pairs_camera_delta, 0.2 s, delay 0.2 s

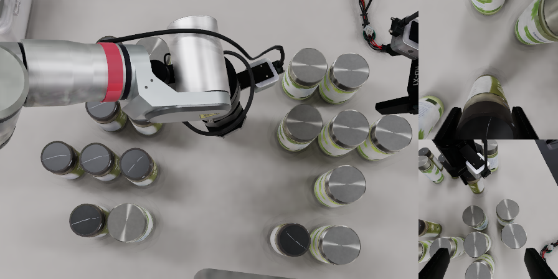R 269 -90 751, -64 8 77, 26 -92 31, 87. L 16 -55 879, 13 12 98, 44 88 -17, 57. Camera 967, 0 -19 -98

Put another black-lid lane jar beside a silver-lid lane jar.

R: position x=+0 y=+0 z=+0 grip=+1 | L: position x=-14 y=-9 z=+10 rotation rx=-0.1 ry=-2.0 rz=-8.4 grip=-15
